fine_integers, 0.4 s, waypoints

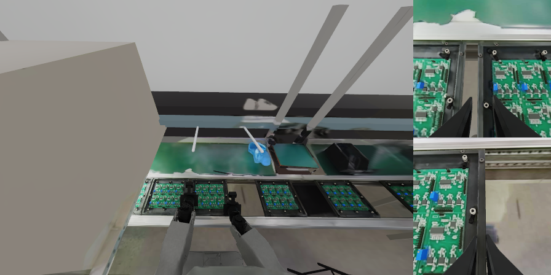R 407 -98 -1, 72 3 -70, 1 -100 -3, 11. L 443 149 39, 70 0 -71, 0 -100 0, 26. Base. Camera 159 58 827, 72 -1 -70, 0 -100 1
40679,-9808,-145,-28610,73,-12116,1105,44279,14873,3888,29062,-50,11907,2602,0,0,0

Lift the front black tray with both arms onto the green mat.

40819,-11520,50,-28816,121,-12359,0,44309,14873,3873,29070,-69,11935,2582,0,-1,-6
